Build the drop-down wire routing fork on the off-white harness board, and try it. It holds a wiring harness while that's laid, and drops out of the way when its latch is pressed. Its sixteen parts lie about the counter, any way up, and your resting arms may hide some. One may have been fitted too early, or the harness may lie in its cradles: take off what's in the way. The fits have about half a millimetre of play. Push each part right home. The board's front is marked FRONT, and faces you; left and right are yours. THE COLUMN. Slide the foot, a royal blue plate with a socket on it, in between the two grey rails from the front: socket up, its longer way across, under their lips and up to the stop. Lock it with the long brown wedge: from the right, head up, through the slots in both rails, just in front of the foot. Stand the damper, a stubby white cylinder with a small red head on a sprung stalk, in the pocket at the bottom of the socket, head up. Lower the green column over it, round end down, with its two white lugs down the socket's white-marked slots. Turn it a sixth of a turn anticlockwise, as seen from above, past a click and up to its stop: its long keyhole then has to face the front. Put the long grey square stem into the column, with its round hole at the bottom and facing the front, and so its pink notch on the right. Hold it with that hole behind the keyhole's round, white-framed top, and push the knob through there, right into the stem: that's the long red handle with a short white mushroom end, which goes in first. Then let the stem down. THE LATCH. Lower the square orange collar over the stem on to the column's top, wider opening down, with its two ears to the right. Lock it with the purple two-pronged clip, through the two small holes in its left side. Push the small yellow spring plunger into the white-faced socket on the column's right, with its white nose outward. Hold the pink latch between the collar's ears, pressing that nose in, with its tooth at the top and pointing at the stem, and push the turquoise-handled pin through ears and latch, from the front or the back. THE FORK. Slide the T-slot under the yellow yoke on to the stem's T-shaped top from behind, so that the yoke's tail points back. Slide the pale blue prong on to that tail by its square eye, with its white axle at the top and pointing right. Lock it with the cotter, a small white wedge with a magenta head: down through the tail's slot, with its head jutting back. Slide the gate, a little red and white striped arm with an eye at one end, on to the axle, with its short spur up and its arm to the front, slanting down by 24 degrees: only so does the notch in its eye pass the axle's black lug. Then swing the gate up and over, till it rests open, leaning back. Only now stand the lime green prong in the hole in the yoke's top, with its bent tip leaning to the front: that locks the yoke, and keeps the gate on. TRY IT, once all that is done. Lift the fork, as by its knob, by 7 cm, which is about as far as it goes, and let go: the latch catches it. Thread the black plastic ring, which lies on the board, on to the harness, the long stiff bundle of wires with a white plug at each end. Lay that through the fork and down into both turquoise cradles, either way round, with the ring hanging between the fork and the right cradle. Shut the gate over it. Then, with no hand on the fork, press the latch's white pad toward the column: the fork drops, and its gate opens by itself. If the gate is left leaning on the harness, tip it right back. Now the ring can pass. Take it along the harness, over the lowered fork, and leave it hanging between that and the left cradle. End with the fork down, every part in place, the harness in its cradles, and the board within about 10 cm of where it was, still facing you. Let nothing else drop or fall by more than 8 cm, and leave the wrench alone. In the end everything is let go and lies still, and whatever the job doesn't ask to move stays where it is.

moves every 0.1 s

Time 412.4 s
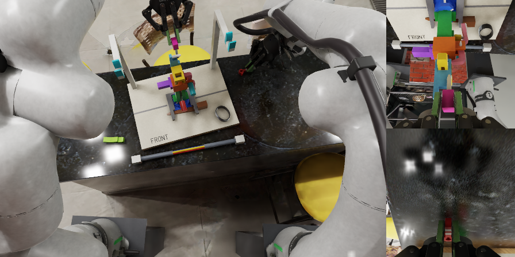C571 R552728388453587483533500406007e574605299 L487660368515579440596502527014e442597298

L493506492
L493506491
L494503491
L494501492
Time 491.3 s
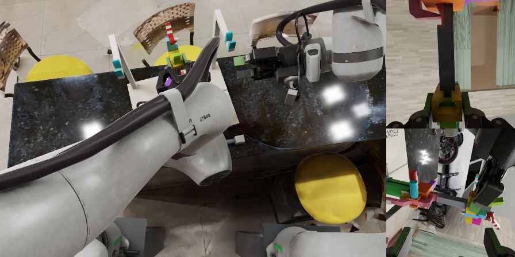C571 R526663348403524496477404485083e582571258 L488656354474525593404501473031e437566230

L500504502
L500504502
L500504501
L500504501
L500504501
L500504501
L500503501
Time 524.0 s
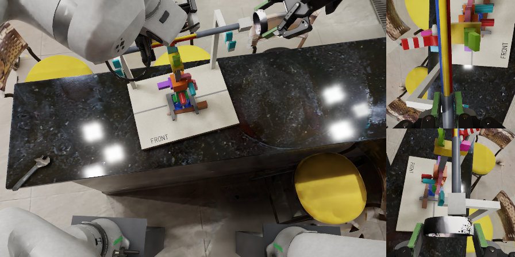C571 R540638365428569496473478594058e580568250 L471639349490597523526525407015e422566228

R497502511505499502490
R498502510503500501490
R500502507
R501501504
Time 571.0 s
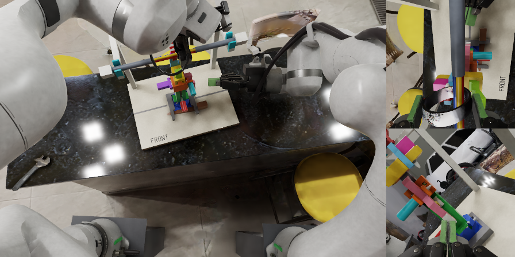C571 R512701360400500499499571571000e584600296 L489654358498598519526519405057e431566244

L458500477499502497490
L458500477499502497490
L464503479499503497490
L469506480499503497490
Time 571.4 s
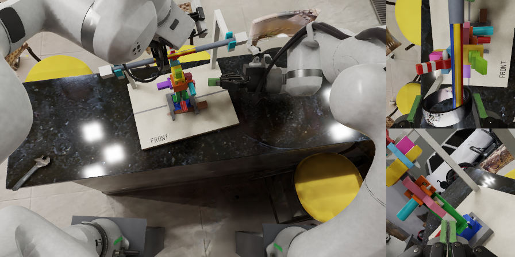C571 R512701360400500499499571571000e584600296 L477655354498598519526519405057e425565237

L475510482499503497490
L479513484499502497490
L487510487499502498490
L493506489500502498490
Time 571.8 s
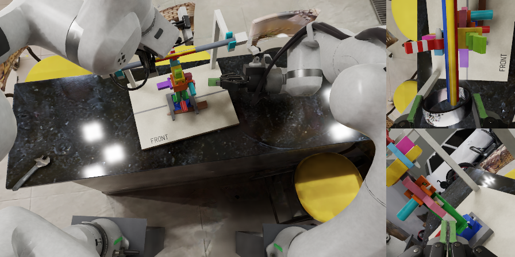C571 R512701360400500499499571571000e584600296 L471658351499598519526518405057e423565234

L498502492500502498490
L499500493500503498490
L499500494500502498524
L499500494500502498524
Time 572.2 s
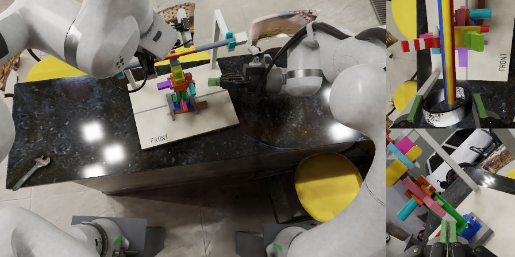C571 R512701360400500499499571571000e584600296 L471658351499598519526519405060e422565233

L500500495499502498524
L501500495499501499518
L503500497499501499509
L503500498
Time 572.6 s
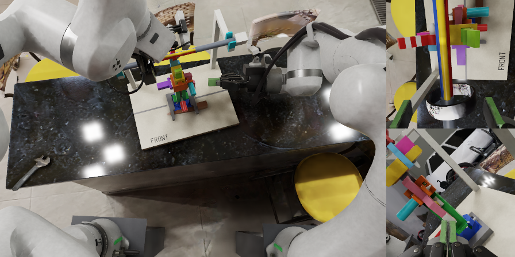C571 R512701360400500499499571571000e584600296 L470658350500598519524518405082e421565231

L503500499
hold
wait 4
L499487498
L499473495
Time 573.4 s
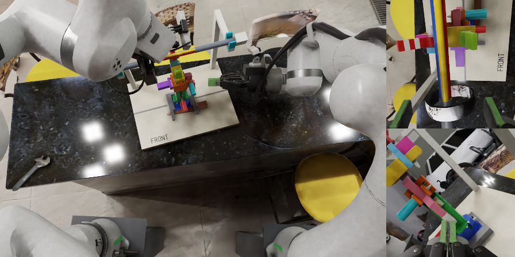C571 R512701360400500499499571571000e584600296 L471657349501598519524518405082e421565231

L499456493
L499444490
L499456492
L499473494
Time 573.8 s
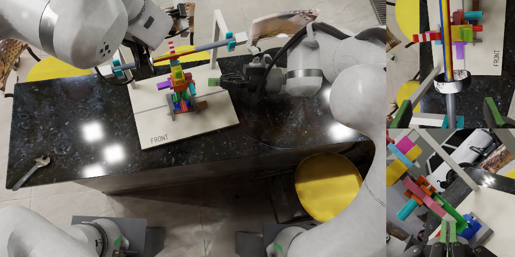C571 R512701360400500499499571571000e584600296 L471644348502598520524519405082e418566227

L500490496
L501498498
L501500498
hold
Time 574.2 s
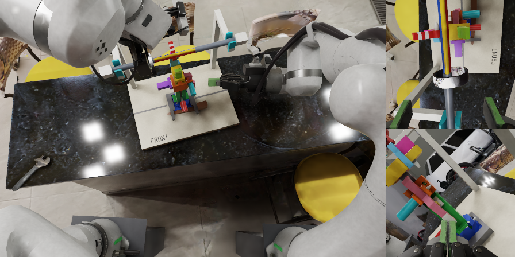C571 R512701360400500499499571571000e584600296 L470643346502598519524518405082e418566226

hold
L501499502
L500500503
L499500503
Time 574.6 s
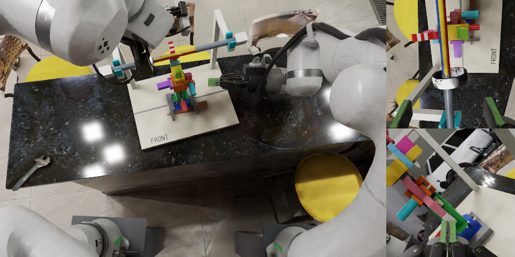C571 R512701360400500499499571571000e584600296 L471642347501598518524518404082e418566227

L499500502
L498500501
hold
hold
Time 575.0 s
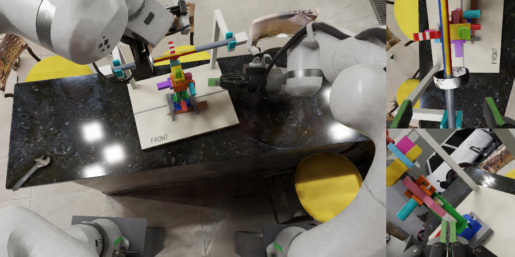C571 R512701360400500499499571571000e584600296 L471642347501598518524518405082e419566227

hold
hold
hold
L499499487501495506488
L497497476502491512488
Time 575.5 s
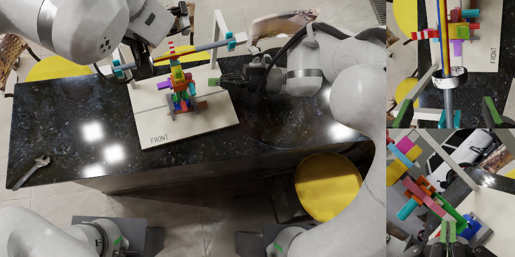C571 R512701360400500499499571571000e584600296 L471643345498598517526517405074e419566226

L496502465506490517460
L494507459509492518466
L491510462510494515467
L488520466513496512460
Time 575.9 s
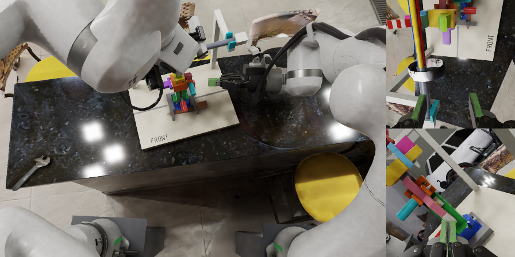C571 R512701360400500499499571571000e584600296 L472645335480596521529527408046e420567221

L485528470516498510463
L486535472518500508472
L489541476521503506468
L490544481523504504478
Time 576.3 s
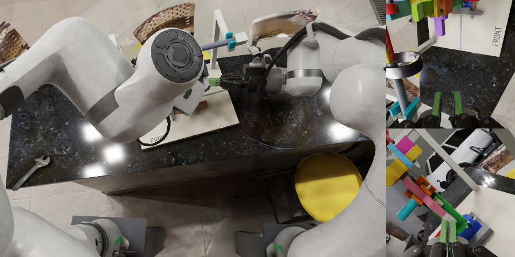C571 R512701360400500499499571571000e584600296 L470655327470589534526542413008e418569213

L490536486520504502487
L490536494522506501500
L490537502524507501500
L490539512526508500500
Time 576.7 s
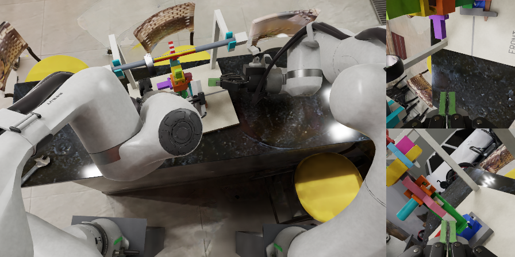C571 R512701360400500499499571571000e584600296 L468665327469578554520561423000e420571205

L490542517526508500500
L492531513518506499500
L495531516516506498500
L499530522516507497500
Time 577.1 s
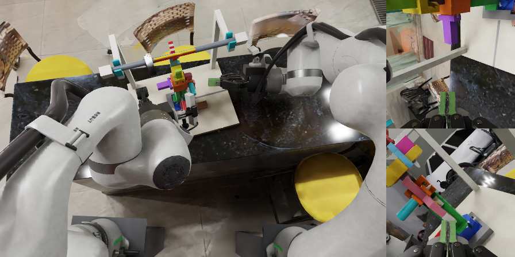C571 R512701360400500499499571571000e584600296 L464674333470563572515578439000e431572204

L502527518512506497500
L504531517509505497500
L508527518508505496500
L511525519508505496500
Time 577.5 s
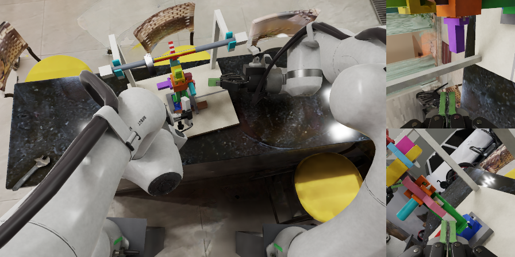C571 R512701360400500499499571571000e584600296 L462680339472551581512586450000e442571211

L511521514504504496500e504489544
L512519513501503497500
L512517511499502497500
L511516510499502498500
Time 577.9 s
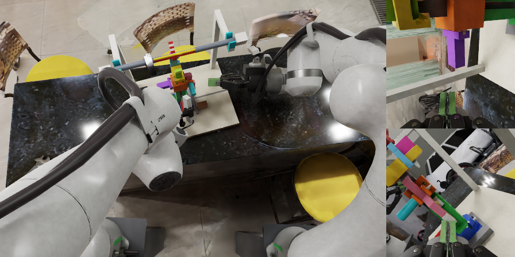C571 R512701360400500499499571571000e584600296 L464683344474549583513587453000e443568221

L509515509
L509514507
L508513506
L508513505
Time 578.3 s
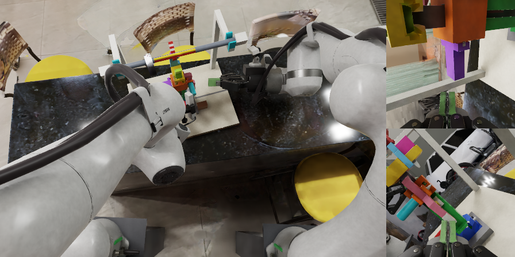C571 R512701360400500499499571571000e584600296 L465685347474549583513587453000e442567228

L507512505
L506511503
L505509500
L505508498
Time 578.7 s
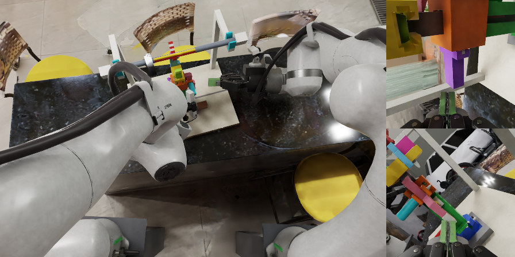C571 R512701360400500499499571571000e584600296 L465687349474549583514587453000e442567232

L504507497
L504506497
L504505497
L503505497
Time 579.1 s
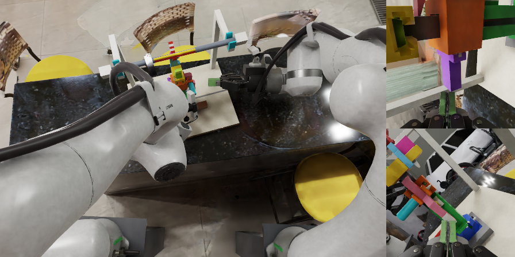C571 R512701360400500499499571571000e584600296 L466687349476550583514587452000e442567233

L501504497
L500503498
L499501498
L499501498
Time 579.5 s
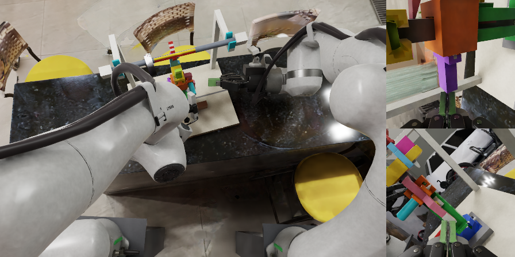C571 R512701360400500499499571571000e584600296 L467688348476550583513587452000e442567234

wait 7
L502498501
L504498501
L506498502
L507498502
L509498503
L509498504
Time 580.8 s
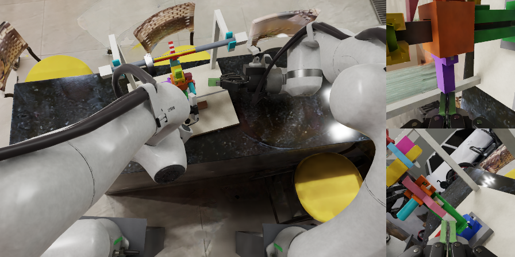C571 R512701360400500499499571571000e584600296 L468688348477550584513587452000e442567234

L510499505
L509500505
L507500504
L505501504
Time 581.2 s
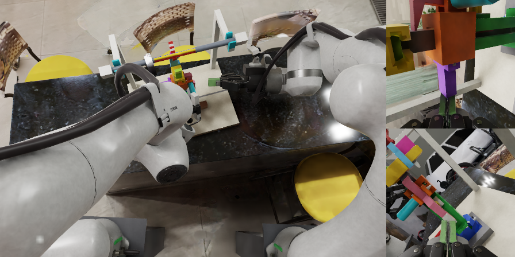C571 R512701360400500499499571571000e584600296 L469688348478550584513587452000e442567234

L504501503
L503501503
L503501503
L503501503
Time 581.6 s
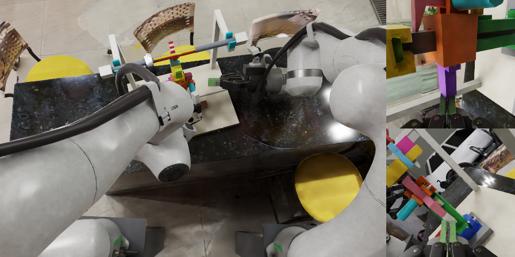C571 R512701360400500499499571571000e584600296 L470688349477550584514587452000e442567235

L503501502
L503500501
L503500501
L503499500
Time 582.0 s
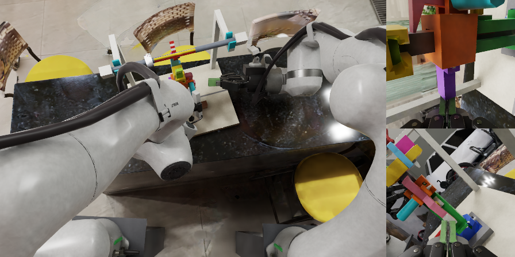C571 R512701360400500499499571571000e584600296 L470689349476550583514587452000e441567237

L502499500
L502499500
L502499500
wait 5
L499495492
L497492486
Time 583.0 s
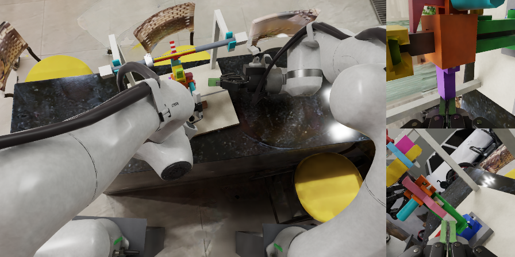C571 R512701360400500499499571571000e584600296 L470688349476550583514587452000e441567236

L496492485
L495490482
L494489482
L493489482
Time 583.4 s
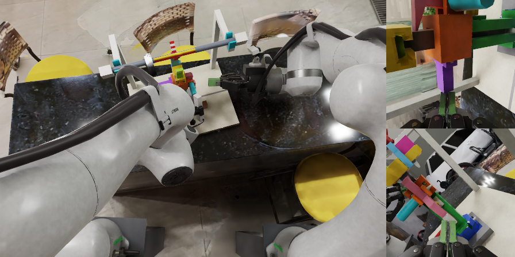C571 R512701360400500499499571571000e584600296 L471687346477550583513586451000e442567231

L492490483
L487491485
L483493486
L481494487
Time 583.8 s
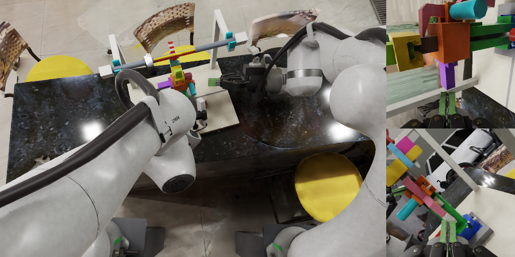C571 R512701360400500499499571571000e584600296 L473684342478550584513587452000e442568224

L481495488
L481497490
L482498493
L482500494
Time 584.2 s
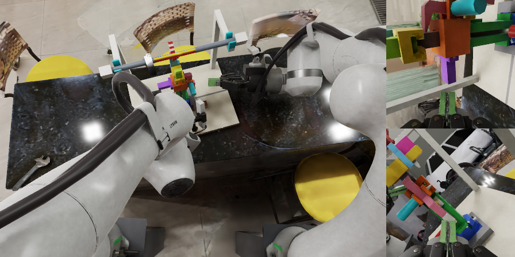C571 R512701360400500499499571571000e584600296 L473683341478549584513587452000e442568220

L483501495
L483501495
L484501496
L486500496
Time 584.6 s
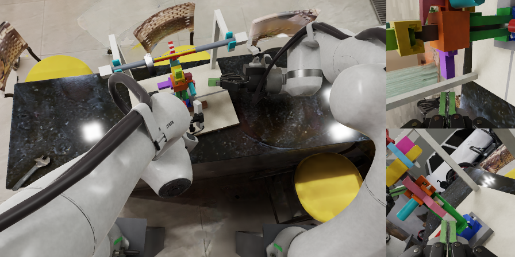C571 R512701360400500499499571571000e584600296 L471683340477550583513587452000e442569219

L490499498
L495499499
L498500500
hold
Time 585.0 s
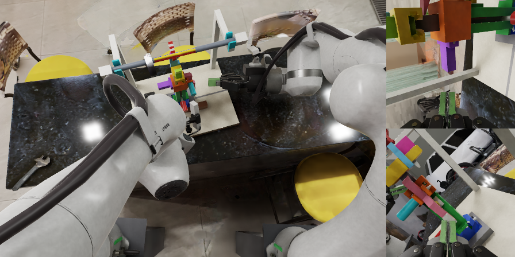C571 R512701360400500499499571571000e584600296 L469683339476550584513587452000e443569216

L500502501
L501502501
L501502501
L501502501
L502502501
L502502501
L502502501
L502502501
L502501501
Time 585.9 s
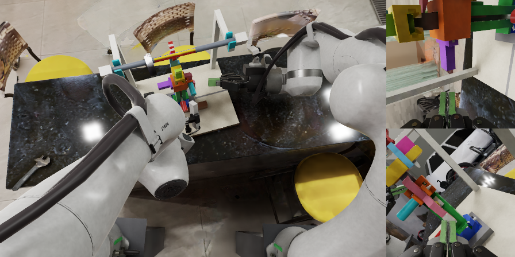C571 R512701360400500499499571571000e584600296 L468683339476550583513587452000e443569217

L502500501
L502499501
L502499501
hold
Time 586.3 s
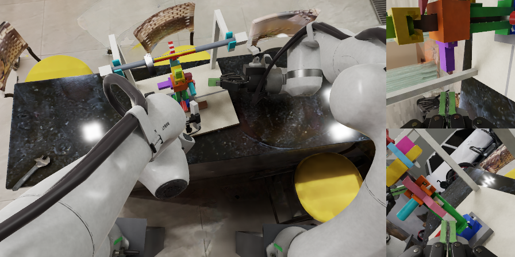C571 R512701360400500499499571571000e584600296 L469683339476550583513587452000e443569217

hold
hold
hold
hold
R507497500500500500526 L500498497500500500526
